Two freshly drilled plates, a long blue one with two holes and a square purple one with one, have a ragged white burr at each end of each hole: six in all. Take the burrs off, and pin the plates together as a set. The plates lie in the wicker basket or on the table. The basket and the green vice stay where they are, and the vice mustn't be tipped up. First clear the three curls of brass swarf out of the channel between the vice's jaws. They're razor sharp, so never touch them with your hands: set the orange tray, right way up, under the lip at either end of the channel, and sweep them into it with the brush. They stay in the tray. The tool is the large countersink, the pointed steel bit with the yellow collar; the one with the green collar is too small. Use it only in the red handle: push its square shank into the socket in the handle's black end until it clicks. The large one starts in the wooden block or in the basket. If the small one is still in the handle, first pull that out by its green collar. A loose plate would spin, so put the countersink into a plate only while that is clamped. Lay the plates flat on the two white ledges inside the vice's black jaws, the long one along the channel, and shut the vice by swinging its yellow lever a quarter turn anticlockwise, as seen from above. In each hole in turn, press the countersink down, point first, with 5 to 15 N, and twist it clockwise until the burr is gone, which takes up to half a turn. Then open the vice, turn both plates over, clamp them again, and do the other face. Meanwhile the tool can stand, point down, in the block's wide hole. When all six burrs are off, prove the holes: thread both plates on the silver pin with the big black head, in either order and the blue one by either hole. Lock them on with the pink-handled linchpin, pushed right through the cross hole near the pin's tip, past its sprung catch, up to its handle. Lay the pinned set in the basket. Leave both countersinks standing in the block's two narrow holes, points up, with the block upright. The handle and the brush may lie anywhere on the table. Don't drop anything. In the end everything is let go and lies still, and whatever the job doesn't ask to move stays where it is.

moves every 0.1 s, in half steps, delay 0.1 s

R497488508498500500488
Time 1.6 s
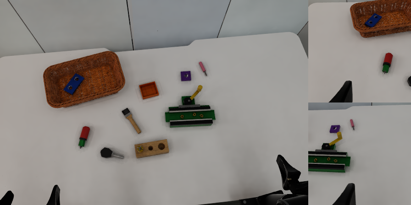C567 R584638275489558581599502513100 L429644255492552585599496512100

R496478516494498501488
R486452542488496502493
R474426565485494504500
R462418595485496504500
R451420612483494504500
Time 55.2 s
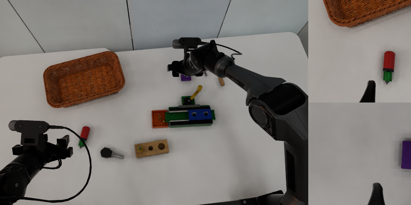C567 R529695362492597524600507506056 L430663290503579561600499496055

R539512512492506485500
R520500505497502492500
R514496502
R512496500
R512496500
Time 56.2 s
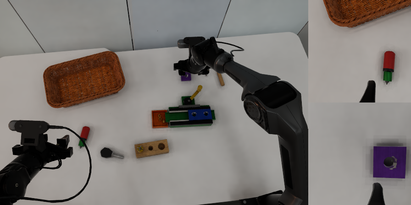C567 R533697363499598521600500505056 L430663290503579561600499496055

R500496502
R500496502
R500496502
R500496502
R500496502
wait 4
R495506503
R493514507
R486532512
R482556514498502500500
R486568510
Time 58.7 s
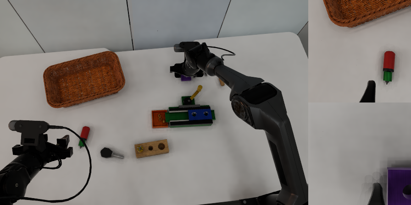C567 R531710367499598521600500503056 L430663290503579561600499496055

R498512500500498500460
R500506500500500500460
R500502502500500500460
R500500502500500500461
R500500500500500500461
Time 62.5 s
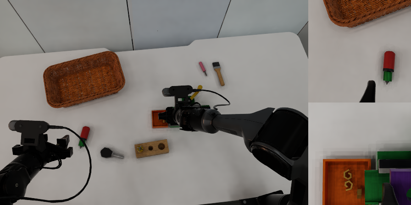C567 R519699322497592539600501507040 L430663290503579561600499496055

R500524498
R500526498
R503522496
R503516496
R501514494
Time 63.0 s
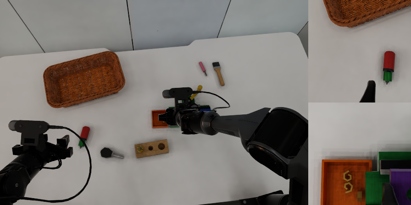C567 R519701322495591541600502507040 L430663290503579561600499496055

R501512492
R501512492
R501512492
R501512494
R503512496492500497490
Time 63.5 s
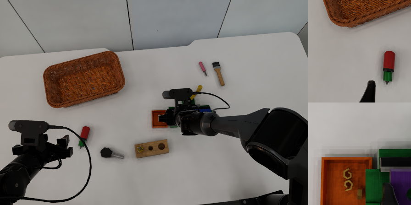C567 R519701321495591541600502507040 L430663290503579561600499496055

R504514499484500498490
R504516501478500497490
R501514506476502499490
R503514507476502497490
R505514505482500497490
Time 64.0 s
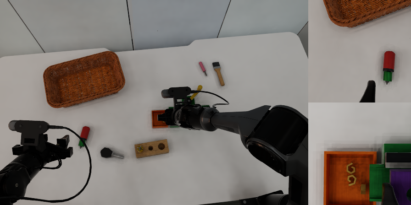C567 R518702321495595530600503508040 L430663290503579561600499496055

R506514503486502496490
R506512503490502497490
R506512503494502497490
R506512503
R506510503
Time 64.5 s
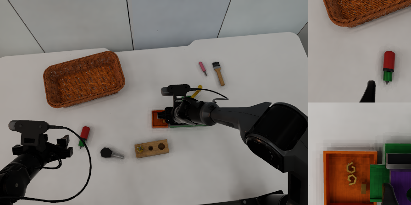C567 R518702321495597525600503508040 L430663290503579561600499496055

R506510503
R506510501
R504504501
R502502500
hold
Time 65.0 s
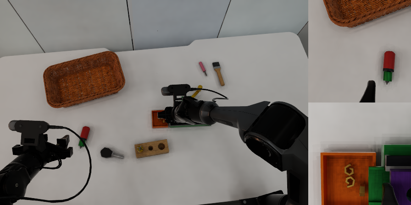C567 R518703321495597525600503508040 L430663290503579561600499496055

R502502498
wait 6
R502502500500500500517
R502502500500500500517
R502502500500500500515
R498496500
R496492499
R496494499
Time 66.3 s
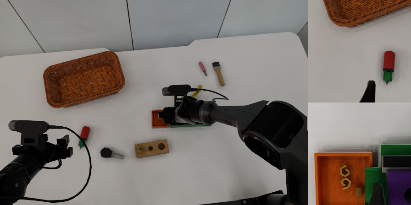C567 R519705321496597524600502507056 L430663290503579561600499496055

R496494499
R496488499
R496482497
R497462493
R496446487502498502500
R498436486
R502434488
R523448520
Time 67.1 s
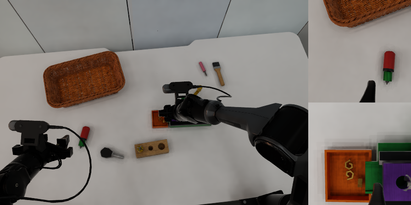C567 R519695320495597525600503507056 L430663290503579561600499496055

R545462549496500497500
R577472584497502495484
R595470609496504497484
R601470610498502498491
R601474600
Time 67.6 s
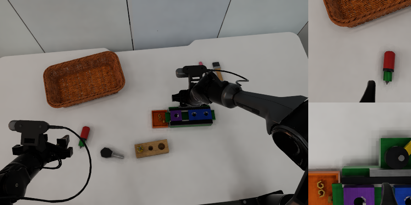C567 R534688335498597523600501506040 L430663290503579561600499496055

R571486565496498499500
R545494541
R515498518
R499498510
R495498507
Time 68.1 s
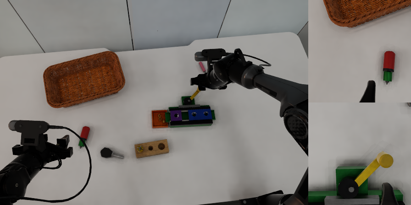C567 R545687343499598521600500506040 L430663290503579561600499496055

R495498507
R493498507
R493498507
R495498505
R497500504
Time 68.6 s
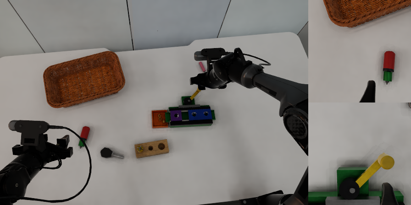C567 R545687344499598521600500507040 L430663290503579561600499496055

hold
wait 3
R495506503
R491514507
R484532512
R479546517
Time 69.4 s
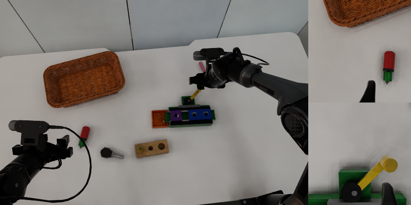C567 R544688344499598520600500507040 L430663290503579561600499496055

R479550519
R481550521
R487544520
R493540519
R496526516
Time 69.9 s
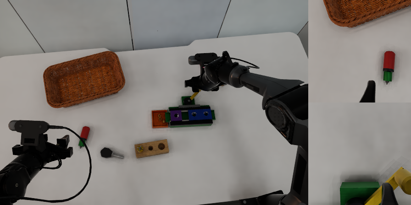C567 R542700346499598518600500506040 L430663290503579561600499496055

R496514514
R496504512
R498500512
R499498510
R499498510
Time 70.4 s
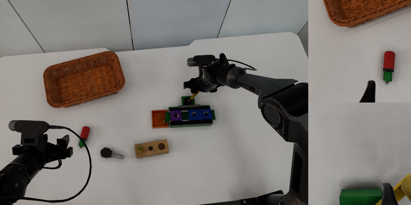C567 R541702347499598518600500507040 L430663290503579561600499496055

R499498510
R499498510
R499498508504500501476
R499498504502500500476
R500498502500500500487
hold
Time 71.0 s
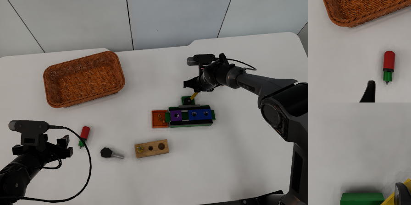C567 R541702348498598520600500507018 L430663290503579561600499496055

hold
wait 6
R496500499
R492500503
R480500511
R469500516
